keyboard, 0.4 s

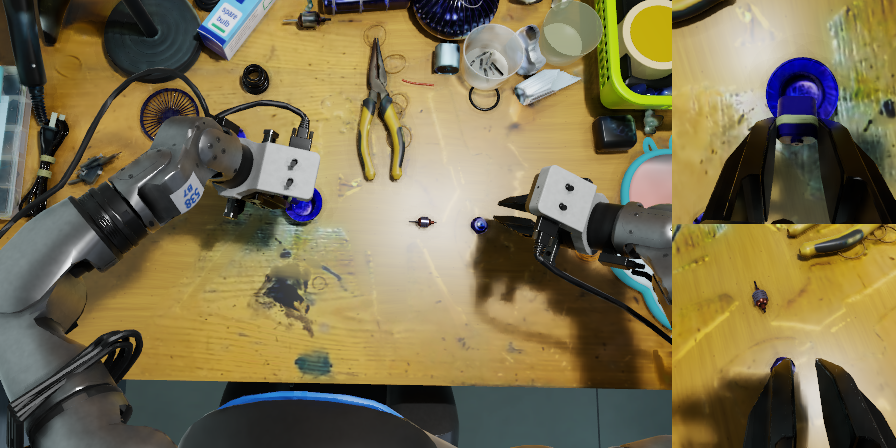R 195 650 114, -70 67 26, 35 1 94, 14. L -61 671 141, 44 89 -8, -20 1 -98, 22. Camera 714, 0 99 15, 100 0 0

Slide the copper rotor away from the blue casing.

R> d19 r16 w4 e14 l1 L> d1 w1 i1 e2 j6 x11
